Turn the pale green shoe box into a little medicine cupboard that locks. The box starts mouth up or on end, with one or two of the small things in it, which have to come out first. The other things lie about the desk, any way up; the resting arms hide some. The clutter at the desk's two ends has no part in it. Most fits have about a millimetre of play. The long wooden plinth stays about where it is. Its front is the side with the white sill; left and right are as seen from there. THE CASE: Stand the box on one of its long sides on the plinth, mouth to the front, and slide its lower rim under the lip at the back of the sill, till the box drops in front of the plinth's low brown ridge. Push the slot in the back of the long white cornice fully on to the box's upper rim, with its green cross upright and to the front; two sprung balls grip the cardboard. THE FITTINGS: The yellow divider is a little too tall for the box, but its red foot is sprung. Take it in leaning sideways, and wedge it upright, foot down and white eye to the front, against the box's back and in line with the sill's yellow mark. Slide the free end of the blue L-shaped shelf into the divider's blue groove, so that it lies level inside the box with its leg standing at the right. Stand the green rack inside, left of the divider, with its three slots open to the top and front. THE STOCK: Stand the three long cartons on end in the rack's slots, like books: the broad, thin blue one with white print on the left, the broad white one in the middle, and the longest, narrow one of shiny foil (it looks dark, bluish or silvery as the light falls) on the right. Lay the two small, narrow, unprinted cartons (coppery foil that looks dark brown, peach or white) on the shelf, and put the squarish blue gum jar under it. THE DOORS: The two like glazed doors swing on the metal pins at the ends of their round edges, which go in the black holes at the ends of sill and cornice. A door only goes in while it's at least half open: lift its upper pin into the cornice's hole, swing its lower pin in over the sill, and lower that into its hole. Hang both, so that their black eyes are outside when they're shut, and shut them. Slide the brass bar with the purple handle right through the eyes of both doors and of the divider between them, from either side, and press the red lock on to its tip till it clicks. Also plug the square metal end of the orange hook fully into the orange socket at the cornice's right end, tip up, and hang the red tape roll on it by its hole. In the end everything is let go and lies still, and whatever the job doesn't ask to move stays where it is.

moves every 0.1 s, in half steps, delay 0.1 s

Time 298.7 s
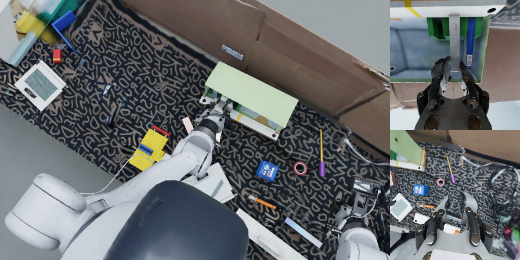C580 R606767248519578559595500470024e575734137 L526788324541547578412500547018e432761233

L506500510
L506500510
L507500512e503502520
L505500508e499502517
L505500508
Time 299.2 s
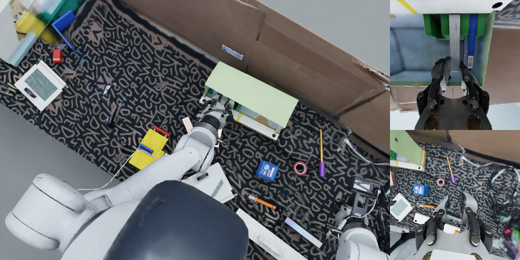C580 R606767248519578559595500470024e575734137 L527788327541547578412500547018e433761236

L505502508
L503500508
L500502504
L501506502
hold
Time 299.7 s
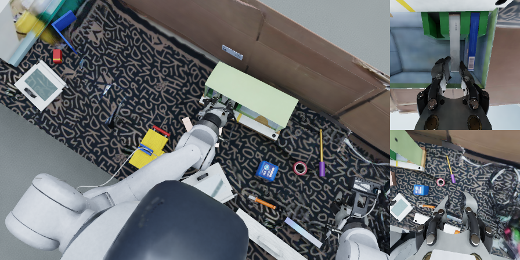C580 R606767248519578559595500470024e575734137 L528789328541547578412500547018e434761237

hold
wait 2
L500502500500500500514
L500502500500500500511
L499500498500500500508
hold
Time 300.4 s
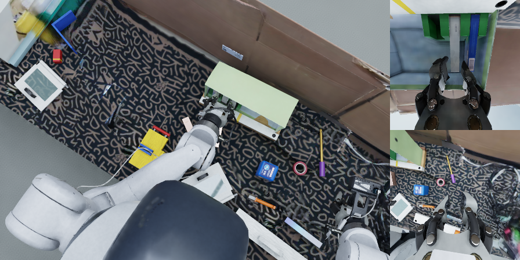C580 R606767248519578559595500470024e575734137 L528790328541548578412500547028e433761237

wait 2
L492488486
L482482471
L475472452
L469464439
L467456428
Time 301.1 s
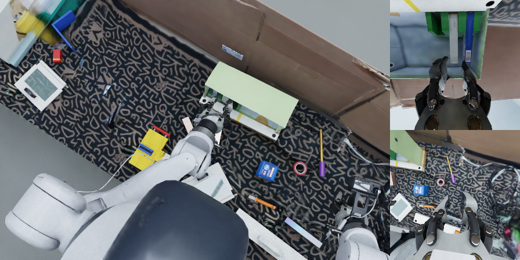C580 R606767248519578559595500470024e575734137 L522782318541547578411500547028e428761231

L464454423
L479472452
L494492483
hold
hold
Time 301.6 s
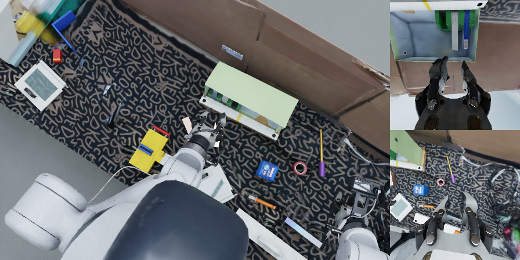C580 R606767248519578559595500470024e576734137 L518778311542547578412500547028e422760226

hold
R492504503497494499500e505498504
R473518505491480496500e512494509
R450536507482464494500e520490513
R434552501474450493500e527486521
R426564487469440488500e531482523
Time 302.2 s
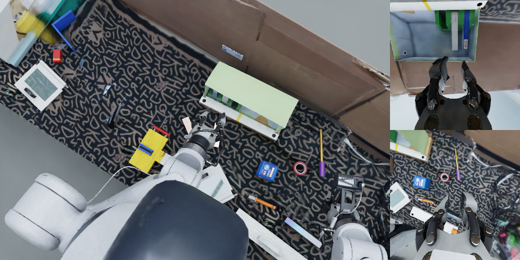C580 R596774249507585553600495495024e579732139 L518778310541547578412500547028e422760226

R429572469463432485500e533476522
R438578449460428485500e534472524
R457572435459430483500e532470520
R475568421459436483500e529470517
R491556421463442485500e525470513
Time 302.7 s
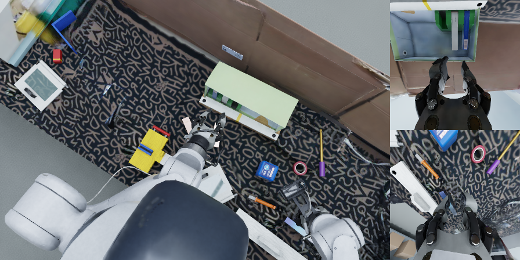C580 R581795233495599516578493563024e586726144 L518778310541547578412500547028e422760226

R503544425467452488500e521472511
R510530440475464490500e514478508
R510514463484480493500e509486504
R507504484493492497500e504494502
R503500498
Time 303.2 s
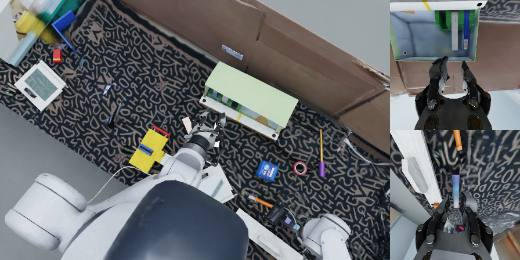C580 R582800223499600500561501579024e589722146 L518778310541547578412500547028e422760226

hold
hold
hold
R502506499500500500522
R499510498500500500522
R496530498500500500513
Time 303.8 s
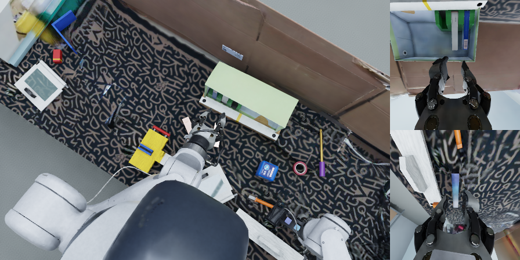C580 R582802223500600500561500579045e589723146 L518778310541547578412500547028e422760226

R496548498e504504510
R493550497e506502513
R503538498
R501528502
R498522501
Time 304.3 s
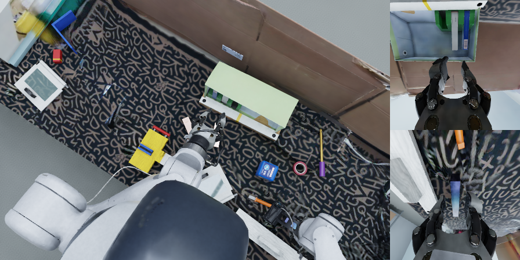C580 R582812223500600500561500579045e589725147 L518778310541547578412500547028e422760226

R497514499
R496506498
R497502499500500500460e507492503
R497500499500500500460e507492503
R503498501500500500468
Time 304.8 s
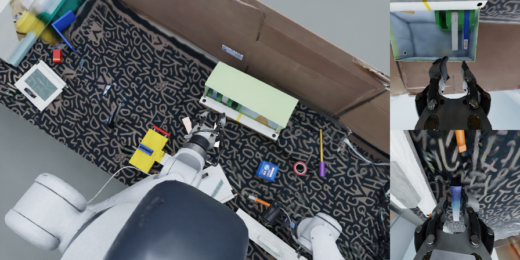C580 R582813223500600500561500579020e589725148 L518778310541547578412500547028e422760226

R501498502500500500481
R500498500500500500481
R500498500500500500481
R503474501
R504450502
R509440506
R507442503
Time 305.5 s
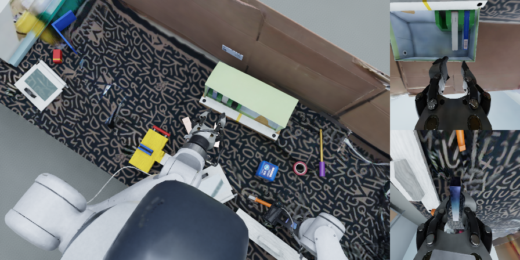C580 R581806223499600499561501579020e590722148 L518778310541547578412500547028e422760226

R506466501
R506488501e507482500
Re506488501
R503496501
hold
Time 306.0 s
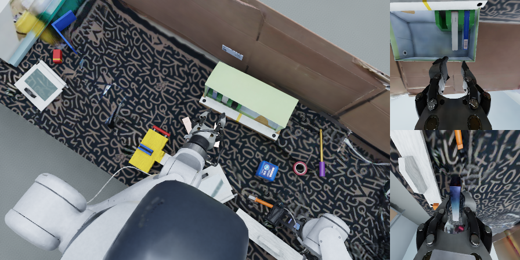C580 R582802223499600500561500579020e592717147 L518778310541547578412500547028e422760226

hold
hold
R490476518508506502490 L482500516509500506500
R480454536518510506490 L462498530517500513500
R480442543523510507490 L453498538520500513500
R490462525514506503490 L469498526514500508500
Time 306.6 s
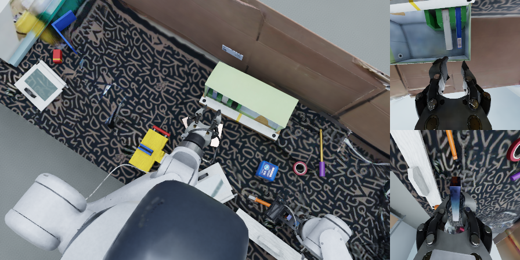C580 R578794229496599511566495575020e592715146 L512777315539542582412490547028e418759228

R486464527514506503490 L467496527515500509500
R476456541520510506490 L459492533520500513500
R476452545521510508490 L456492535521502515500
R474456545521512508490 L457490534522504517500
R472458550526514507490 L454486536523504519500
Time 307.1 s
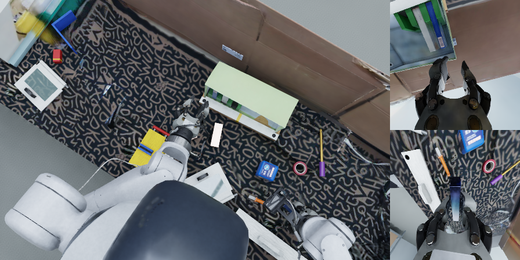C580 R573784238492596527573487567020e593711145 L503775322536532588415472545028e409758232

R475468539520510506490 L463488528518502514500
R474474537519510507490 L465486527521504515500
R468472551525512510490 L461484529523506519500
R471478541520508509490 L467488523517504516500
R469484541520510509490 L470484521519506516500
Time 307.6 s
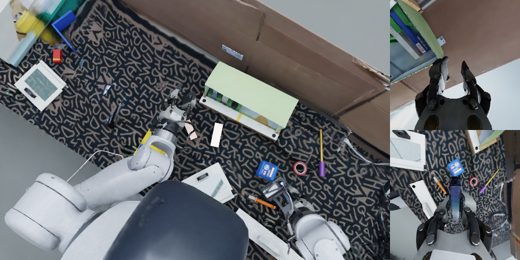C580 R566776250489588547581481556020e593711145 L493772329535521591422452541028e400755236

R463482554528514511490 L467478523524508520500
R468490536520508509490 L474486519516506514500
R467498534518508510490 L479484515517508516500
R464494553525514510490 L475478516523510521500
R467498534517508508490 L480486513516506514500
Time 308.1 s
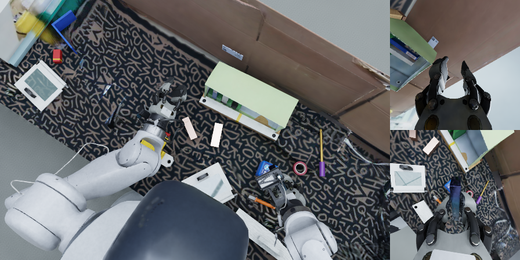C580 R560773263490574566588476540020e591718146 L487767334539510591434433535028e392751241

R464502537519508512490 L483486511516508514500
R465504554526516512490 L481480512523514521500
R469508533515510509490 L485486509515508517500
R466510536518508510490 L486488508514508515500
R465510554528514511490 L486484508520512521500
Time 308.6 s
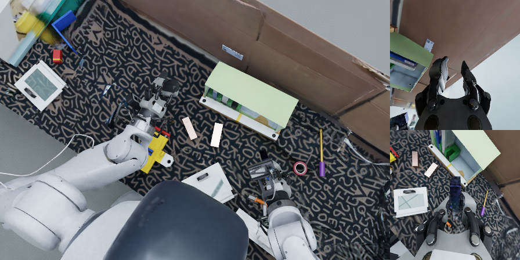C580 R553773275494557582594475525019e585732150 L483763336547502588449419529028e383745246

R466514533516508511490 L486488508515508517500
R466516536516508511490 L490490504512510516500
R467514553526514512490 L490486504518514522500
R466518536516510511490 L492488505515510517500
R467520534516510511490 L494492501512510516500
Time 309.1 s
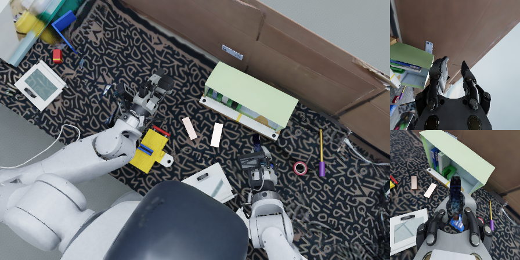C580 R546776284497543590597480513019e576744154 L481760337554498584463410522028e377739250

R466518552526514512490 L494492499516514523500
R468522536518510510490 L494492501513510518500
R467524537517510508490 L496494500511512517500
R465522550525514510490 L497494499514516522500
R467524537516510511490 L496494500513510518500
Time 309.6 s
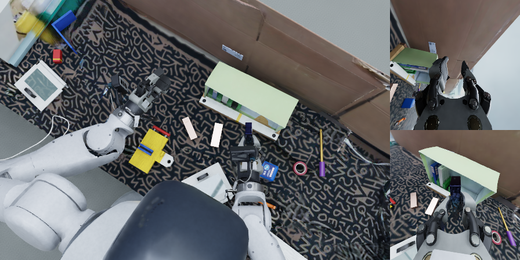C580 R539780297506521597599487497019e563756161 L480758336565499576484402512028e372731256

R468524539516510511490 L496496498512510519500
R468522551525514510490 L498498497514514522500
R467526537517510508490 L497496499512512516500
R468524539518510510490 L496502498509512518500
R468522551525514510490 L495504496513516525500
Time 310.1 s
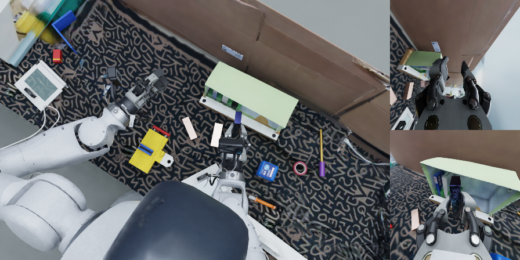C580 R532785307515502599599496485019e548763170 L479758335573504568502400503028e368723261

R471522541517510508490 L496498498512512519500
R487510520506504506490 L498502497510512520500
R500500507 L497506492514516527500e489458521
L494506494516520530500
L494510494513520529500
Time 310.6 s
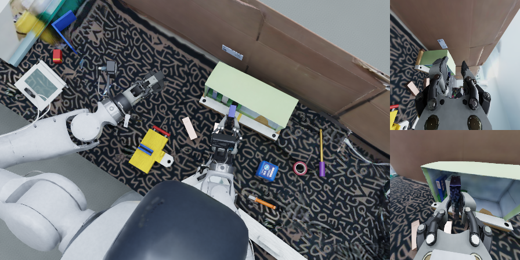C580 R529787311518498598598500482019e540765176 L478759334580512559521403491028e366712267

L492512495515518531500
L491512494515518531500
L490512495513518532500
L490514495513518532500
L490516495513518532500
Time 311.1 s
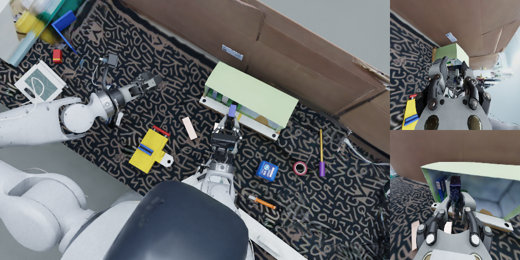C580 R529787311518498598598500482019e540765176 L476763332583528548545415473028e365698274

L486516497512518530500
L483510503513516529500
L481510507515514531500
L481508507512514530500
L481506507512514530500
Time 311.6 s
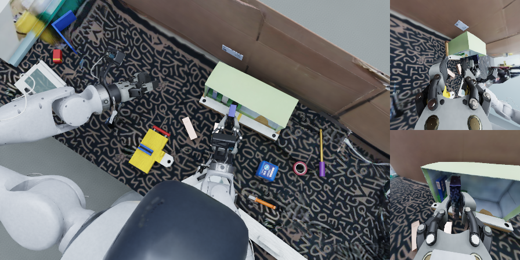C580 R529787311518498598598500482019e540765176 L472767331579548539562435456028e363697271

L481504512515514531500
L481504512515514531500
L482502513515514531500
L482500513515514531500
L484498517515514531500
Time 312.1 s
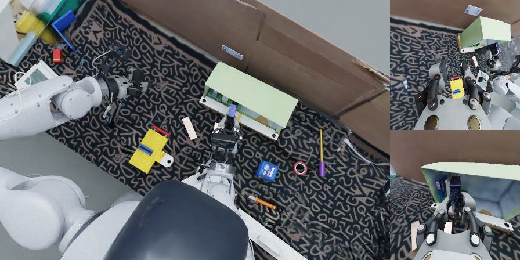C580 R529787311518498598598500482019e540765176 L466770334565567536571464439028e364695272

L484496519515514531500
L487492520515512528500
L490492518513510525500
L492492514510508520500
L495490515509506515500
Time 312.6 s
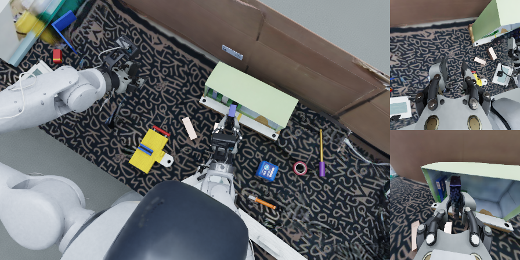C580 R529787311518498598598500482019e540765176 L463769338553576538570486430028e365693275

L497490514508506514500
L496490512508506514500
L497490514510504513500
L497490511508504509500
L500494504
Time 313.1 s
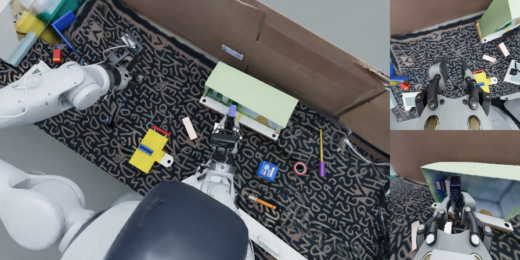C580 R529787311518498598598500482019e540765176 L461767341546579541567500426028e366692278

L500496504
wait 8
R502500503
R505500508
R509498511
R507498507
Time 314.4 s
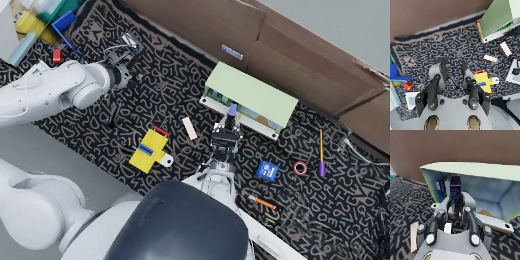C580 R531786312518498598598500482019e541765177 L461767341546579542567500426028e367692278

R505500508497500499490
R505502511
R505500511
R506502510
R507502512
